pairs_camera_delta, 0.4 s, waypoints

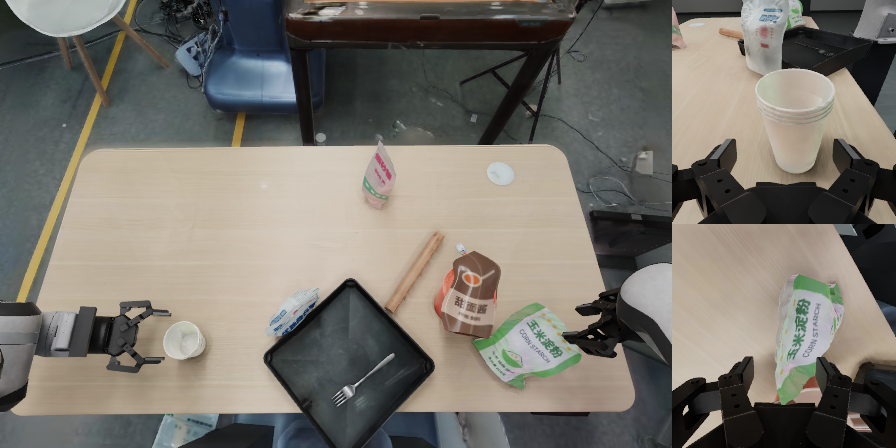R 450 185 684, -22 32 92, -64 67 -39, 55. L -375 247 808, 91 15 39, 1 93 -37, 85. Camera 903, 0 -39 -92

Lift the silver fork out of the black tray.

R: position x=-1 y=+1 z=-4 rotation rx=-0.3 ry=+0.3 rz=+0.1 grip=-1 | L: position x=-20 y=-17 z=-49 rotation rx=-1.2 ry=+1.6 rz=+0.5 grip=-1
